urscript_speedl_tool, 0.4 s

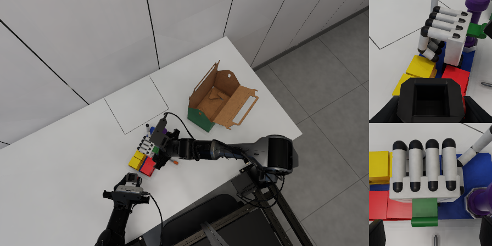R -99 874 184, -48 85 19, 45 6 89, 74. L -198 871 62, 11 51 85, 99 -1 -13, 45. Camera 1038, 0 95 31, 100 0 0

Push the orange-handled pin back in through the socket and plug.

speedl(in_tool([-0.140, 0.026, -0.006, 0.25, 0.21, 0.25]), a=5) # right
rq_move(93) # right
speedl(in_tool([0.000, 0.000, 0.000, 0.00, 0.00, 0.00]), a=5) # left
rq_move(254) # left
